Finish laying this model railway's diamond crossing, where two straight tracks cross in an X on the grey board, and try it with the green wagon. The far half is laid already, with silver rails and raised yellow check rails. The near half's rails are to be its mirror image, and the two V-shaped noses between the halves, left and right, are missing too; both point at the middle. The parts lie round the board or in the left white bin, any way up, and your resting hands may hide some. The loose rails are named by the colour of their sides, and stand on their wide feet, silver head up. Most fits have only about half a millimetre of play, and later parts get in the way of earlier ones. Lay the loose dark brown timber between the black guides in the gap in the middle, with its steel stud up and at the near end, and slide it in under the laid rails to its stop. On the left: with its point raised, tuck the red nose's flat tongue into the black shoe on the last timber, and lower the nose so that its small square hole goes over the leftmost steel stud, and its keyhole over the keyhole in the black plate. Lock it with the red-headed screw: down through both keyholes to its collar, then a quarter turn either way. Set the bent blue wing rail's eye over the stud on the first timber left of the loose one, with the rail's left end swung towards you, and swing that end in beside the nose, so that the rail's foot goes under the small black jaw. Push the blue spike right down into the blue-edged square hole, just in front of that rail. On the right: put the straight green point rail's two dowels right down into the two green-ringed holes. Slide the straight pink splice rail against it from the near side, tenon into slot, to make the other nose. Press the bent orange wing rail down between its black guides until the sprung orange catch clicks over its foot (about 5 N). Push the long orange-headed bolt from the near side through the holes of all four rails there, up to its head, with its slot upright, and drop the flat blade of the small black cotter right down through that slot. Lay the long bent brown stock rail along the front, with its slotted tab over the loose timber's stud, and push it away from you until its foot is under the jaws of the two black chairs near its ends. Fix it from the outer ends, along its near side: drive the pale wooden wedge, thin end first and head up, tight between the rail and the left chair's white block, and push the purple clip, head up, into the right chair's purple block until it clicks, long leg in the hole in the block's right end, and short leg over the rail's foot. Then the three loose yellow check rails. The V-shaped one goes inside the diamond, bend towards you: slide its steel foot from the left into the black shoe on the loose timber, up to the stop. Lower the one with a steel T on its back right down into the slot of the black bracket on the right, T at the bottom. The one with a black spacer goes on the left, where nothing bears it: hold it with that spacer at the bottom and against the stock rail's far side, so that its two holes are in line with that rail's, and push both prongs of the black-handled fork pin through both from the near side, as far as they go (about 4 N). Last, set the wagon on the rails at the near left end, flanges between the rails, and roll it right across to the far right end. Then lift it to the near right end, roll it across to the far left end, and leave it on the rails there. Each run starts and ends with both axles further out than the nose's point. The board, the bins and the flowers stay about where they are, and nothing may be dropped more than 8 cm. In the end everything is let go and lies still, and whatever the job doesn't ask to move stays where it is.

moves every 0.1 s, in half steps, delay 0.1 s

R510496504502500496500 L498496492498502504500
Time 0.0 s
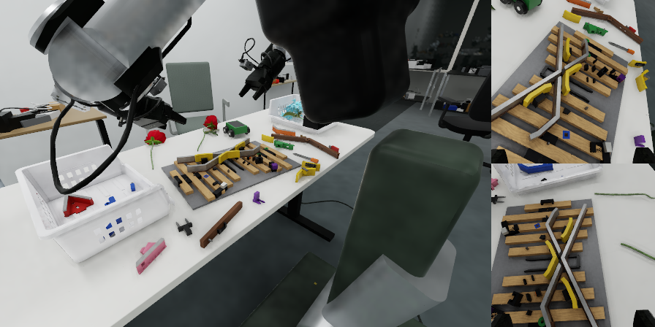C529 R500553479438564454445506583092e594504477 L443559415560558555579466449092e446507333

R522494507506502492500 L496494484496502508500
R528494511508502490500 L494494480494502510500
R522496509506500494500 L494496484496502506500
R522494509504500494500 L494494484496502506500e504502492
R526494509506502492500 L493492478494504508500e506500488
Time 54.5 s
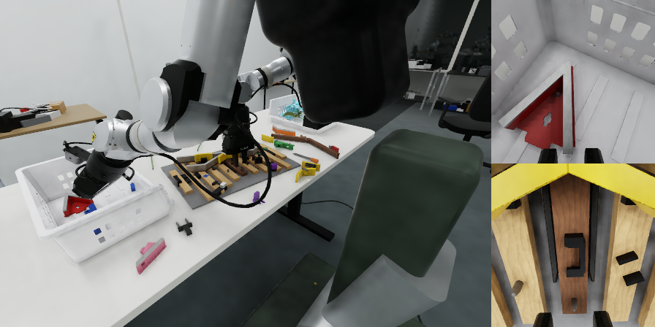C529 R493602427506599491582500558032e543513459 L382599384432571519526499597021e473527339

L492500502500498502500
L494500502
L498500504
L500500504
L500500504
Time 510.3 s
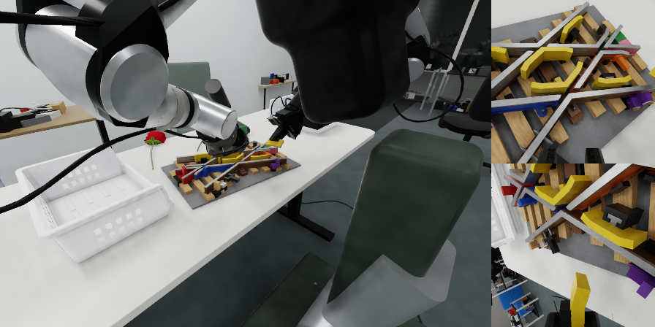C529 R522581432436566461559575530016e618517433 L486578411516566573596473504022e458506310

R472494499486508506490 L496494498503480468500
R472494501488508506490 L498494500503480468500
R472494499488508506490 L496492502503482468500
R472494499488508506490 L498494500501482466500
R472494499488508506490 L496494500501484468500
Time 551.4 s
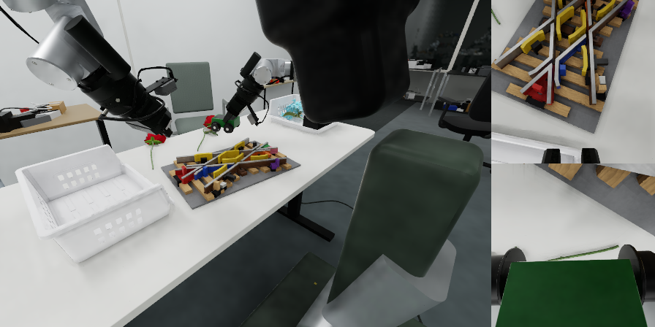C529 R478578490444580519469500405072e578519464 L446554384533579552584501446017e436451316

R495496470498490500490
R493494470498488500490
R493494470500488500490
R493494470500488500490
R493494468500488500490
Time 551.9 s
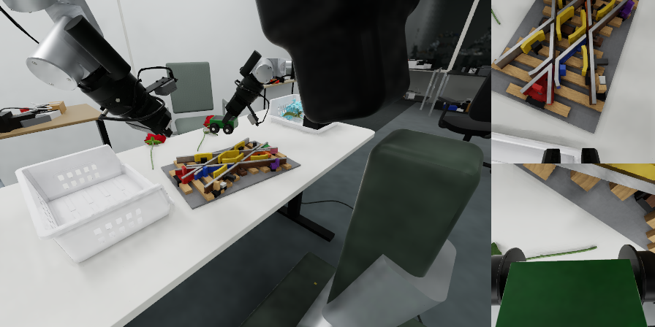C529 R477577483442581513478500402072e579519465 L446554384533579552584501446017e436451316

R493494468500488500490
R493494468500488502490
R495494468500490502490
R495494468498490500490
R495498466498488500490e496494508
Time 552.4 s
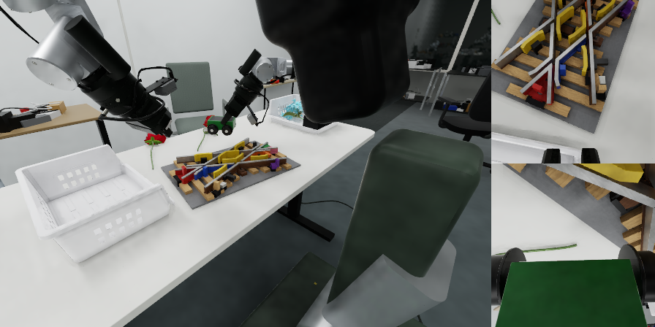C529 R475575476441580507488500401072e579519465 L446554384533579552584501446017e436451316

R493496468500488500490
R493494470500488500490
R491494468500488500490
R493494468500488500490
R493494466500488502490
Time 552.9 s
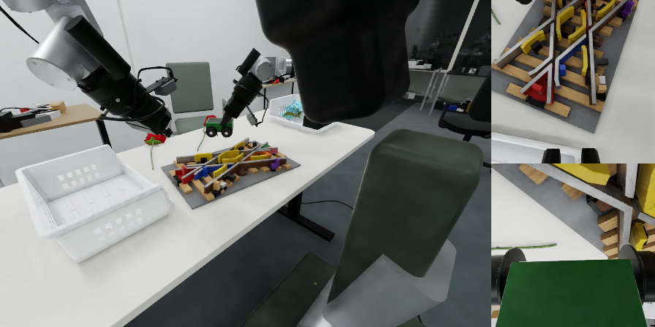C529 R474575469441581501498500400072e578518467 L446554384533579552584501446017e436451316

R493494466500488502490
R493496466498488500490
R491496466498488500490
R491494466500488500490
R491494464498488500490
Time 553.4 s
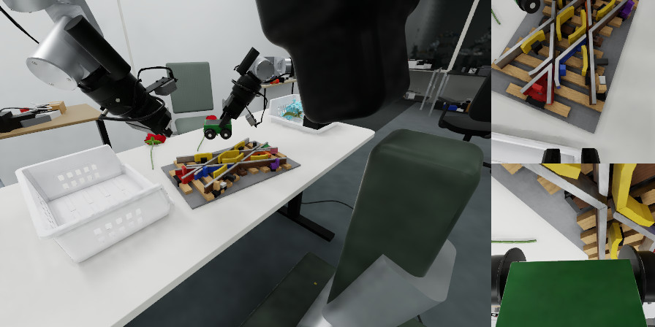C529 R472574462441580496508500400072e576517467 L446554384533579552584501446017e436451316

R491494464498488502490
R493496468500488502490
R491496464498488502490
R491496464498488500490
R491496464498488500490
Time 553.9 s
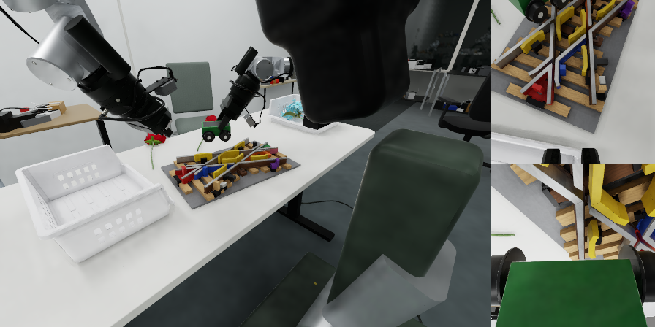C529 R471573454441580489518500402072e574517467 L446554384533579552584501446017e436451316

R491496464500488500490
R493498464500488500490
R493498464498488502490
R493498470498490502490
R493498472498488500490
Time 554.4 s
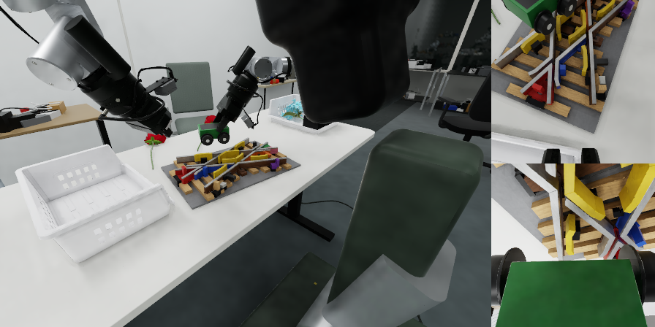C529 R469573447442580484528500404072e572517467 L446554384533579552584501446017e436451316

R493498468498488500490
R491498466500488500490
R493500464500486500490
R493500464498486500490
R493500466498488500490
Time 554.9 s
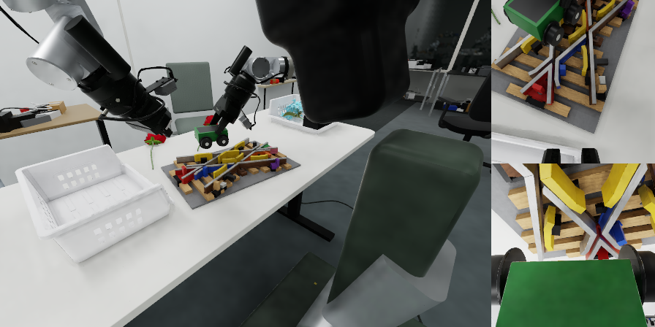C529 R468573440445580477538501408072e568517467 L446554384533579552584501446017e436451316

R493498476498492502490
R493498474498490502490
R495502468500488500490
R493500464498486500490
R493502464498486500490
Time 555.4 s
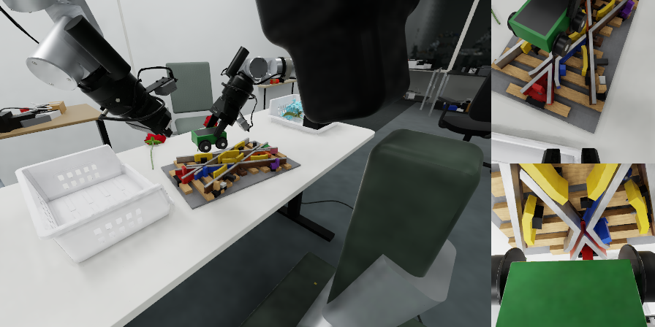C529 R467573433447580472547501412072e565517467 L446554384533579552584501446017e436451316

R491502466500486500490
R493500468498488500490
R493500470498488500490
R493504468498486500490
R493504464498484502490
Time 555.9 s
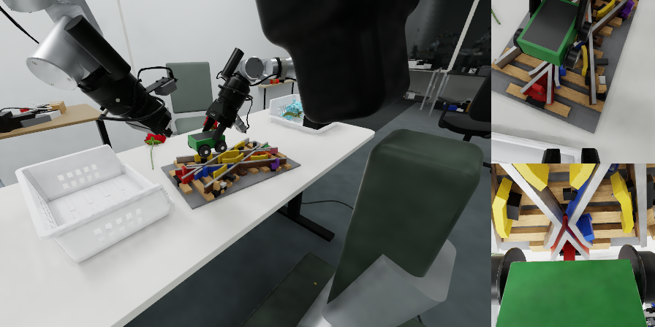C529 R465574427451580466557500418072e561516466 L446554384533579552584501446017e436451316

R493504464500484502490
R493504464500484500490
R495500476498490500490
R495504478498490500490
R495510472498486500490
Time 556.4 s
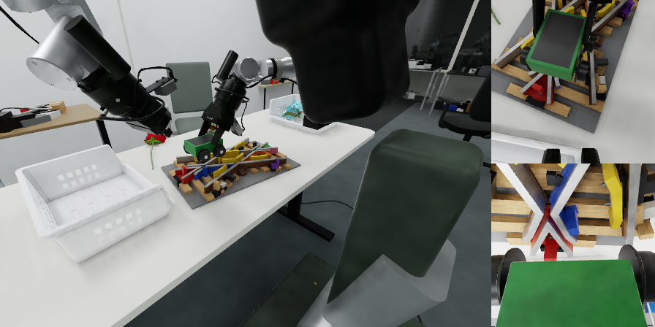C529 R464575420455580460567501426072e556516465 L446554384533579552584501446017e436451316

R493508464498482500490
R493506466498482500490
R493504474498488500490
R495508476498488500490
R497512476498486500490
